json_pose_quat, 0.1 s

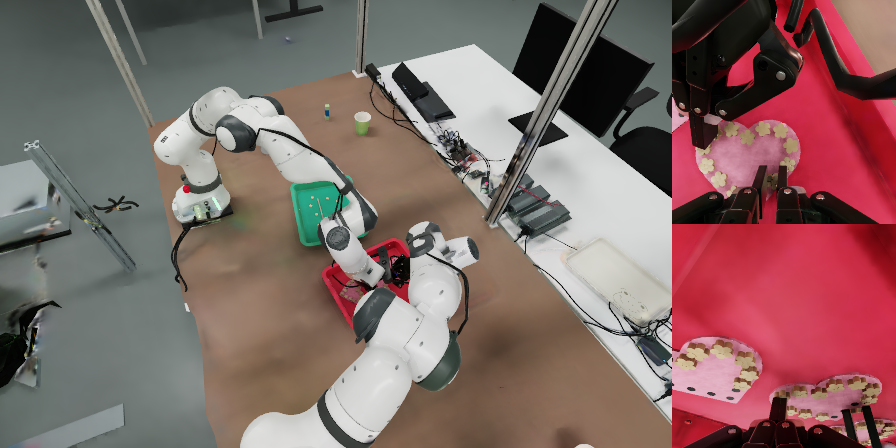R 475 -63 23, -50 41 -76, -63 -78 -1, 0. L 417 -99 21, 35 -12 -93, -34 -94 -1, 11. Camera 48 -609 1196, 24 56 -79, 92 -40 0
{"right": {"position": [0.475, -0.063, 0.023], "rotation": [0.118, -0.886, 0.312, 0.322], "gripper": 0.000}, "left": {"position": [0.417, -0.099, 0.021], "rotation": [0.030, 0.967, -0.171, 0.188], "gripper": 0.011}}

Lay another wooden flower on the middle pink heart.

{"right": {"position": [0.473, -0.066, 0.019], "rotation": [0.113, -0.887, 0.312, 0.321]}, "left": {"position": [0.415, -0.097, 0.022], "rotation": [0.031, 0.967, -0.171, 0.186], "gripper": 0.003}}
